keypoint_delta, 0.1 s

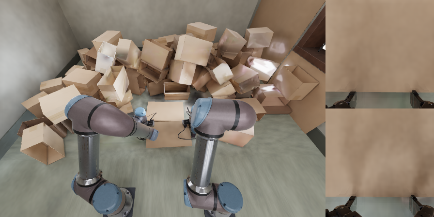R 219 1009 609, 1 100 0, -3 0 100, 87. L -178 1011 596, -1 100 0, 3 0 -100, 88. Camera 1046, -2 75 66, 100 3 0

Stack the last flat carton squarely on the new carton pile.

R495500523499500505499499496 L501499525501500500503500500
